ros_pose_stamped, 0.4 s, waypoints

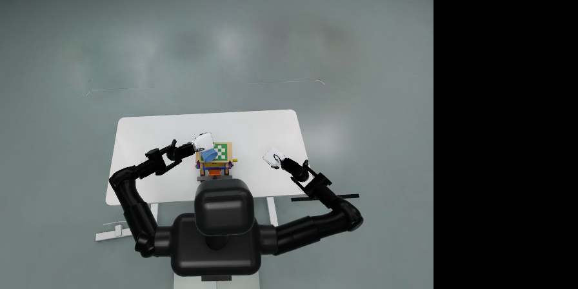R 387 -286 170, -10 14 -98, 81 58 0, 7, tips -44 127 181, -48 160 201, -49 123 148, -68 130 138, -88 137 128. L 477 58 211, 22 7 -97, 32 -95 1, 64, tips 35 98 189, 37 194 198, 43 125 148, 65 130 140, 85 134 133. Camera -90 -7 1309, 47 0 -88, -1 -100 0
right_pose: {position: {x: 0.3871, y: -0.2860, z: 0.1696}, orientation: {x: -0.455, y: -0.886, z: -0.041, w: 0.077}}
right_gripper: {position: 0.0074}
right_thumb: {thumb_x: -0.0444, thumb_y: 0.1273, thumb_z: 0.1812}
right_index: {index_x: -0.0484, index_y: 0.1599, index_z: 0.2008}
right_middle: {middle_x: -0.0492, middle_y: 0.1234, middle_z: 0.1485}
right_ring: {ring_x: -0.0683, ring_y: 0.1300, ring_z: 0.1377}
right_little: {little_x: -0.0875, little_y: 0.1368, little_z: 0.1278}
left_pose: {position: {x: 0.4770, y: 0.0581, z: 0.2106}, orientation: {x: -0.980, y: -0.161, z: -0.113, w: 0.015}}
left_gripper: {position: 0.0637}
left_thumb: {thumb_x: 0.0349, thumb_y: 0.0976, thumb_z: 0.1885}
left_index: {index_x: 0.0367, index_y: 0.1937, index_z: 0.1985}
left_middle: {middle_x: 0.0433, middle_y: 0.1250, middle_z: 0.1477}
left_ring: {ring_x: 0.0646, ring_y: 0.1302, ring_z: 0.1405}
left_little: {little_x: 0.0854, little_y: 0.1342, little_z: 0.1330}

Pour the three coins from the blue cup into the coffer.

right_pose: {position: {x: 0.3873, y: -0.2862, z: 0.1697}, orientation: {x: -0.456, y: -0.886, z: -0.041, w: 0.076}}
right_gripper: {position: 0.0052}
right_thumb: {thumb_x: -0.0444, thumb_y: 0.1268, thumb_z: 0.1815}
right_index: {index_x: -0.0483, index_y: 0.1607, index_z: 0.2011}
left_pose: {position: {x: 0.4655, y: 0.0515, z: 0.2151}, orientation: {x: -0.964, y: -0.156, z: -0.207, w: 0.053}}
left_gripper: {position: 0.0188}
left_thumb: {thumb_x: 0.0349, thumb_y: 0.0975, thumb_z: 0.1885}
